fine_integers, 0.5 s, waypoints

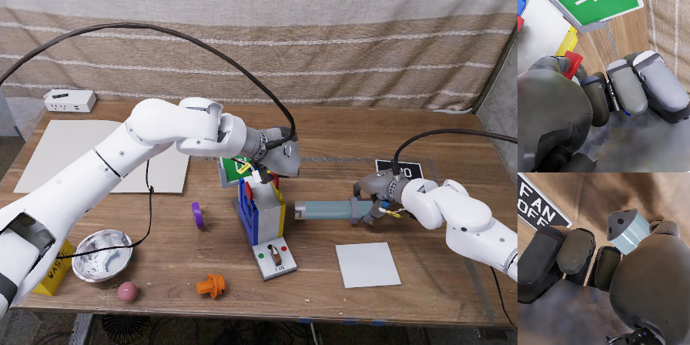R 594 -289 38, 1 12 -99, -100 6 -1, 46, tips -17 -139 238, -16 -193 238, 4 -138 136, 28 -137 128, 36 -151 114. L 567 -53 199, 47 17 -86, 37 -93 2, 5, tips -48 160 216, -47 171 216, -24 140 124, -1 144 121, 16 150 113. Camera 27 -1 824, 66 -2 -75, -1 -100 1
59426,-28927,3824,-20890,22177,1186,4566,-1689,-13948,23766,-1564,-19327,23795,361,-13837,13604,2845,-13668,12769,3631,-15091,11401,56705,-5279,19851,-29066,-5689,-7902,516,-4843,15984,21573,-4711,17124,21638,-2423,14025,12446,-64,14380,12103,1606,15028,11325

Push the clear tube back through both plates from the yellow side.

59424,-28951,3832,-20904,22194,1211,0,-1689,-13947,23767,-1573,-19343,23797,358,-13840,13600,2845,-13668,12769,3631,-15091,11401,56810,-5282,18071,-29083,-5637,-7806,0,-4869,15932,21603,-4720,17148,21650,-2423,14026,12446,-64,14380,12103,1604,15035,11319
